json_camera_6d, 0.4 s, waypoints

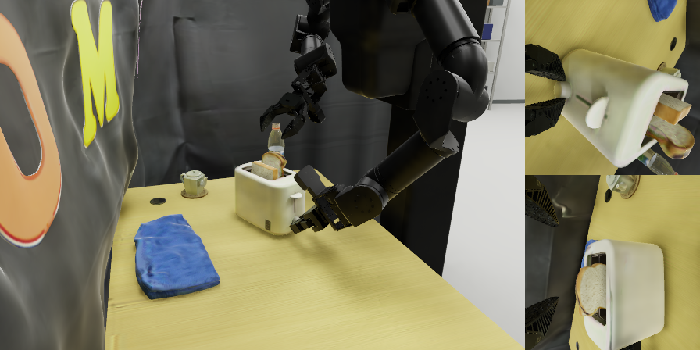R 15 -111 1354, -60 77 -21, 62 29 -72, 95. L 103 136 1263, -36 25 90, 72 -53 44, 26. Camera 618, 0 -93 -36
{"right": {"position": [0.015, -0.111, 1.354], "rotation": [0.496, 0.568, 0.657, 0.623, 0.293, -0.725], "gripper": 0.095}, "left": {"position": [0.103, 0.136, 1.263], "rotation": [-0.587, -0.809, -0.009, 0.725, -0.531, 0.439], "gripper": 0.026}}

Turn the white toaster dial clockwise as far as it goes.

{"right": {"position": [0.015, -0.111, 1.354], "rotation": [0.496, 0.567, 0.657, 0.624, 0.293, -0.725], "gripper": 0.094}, "left": {"position": [0.107, 0.135, 1.263], "rotation": [-0.249, -0.937, 0.244, 0.757, -0.031, 0.652], "gripper": 0.019}}
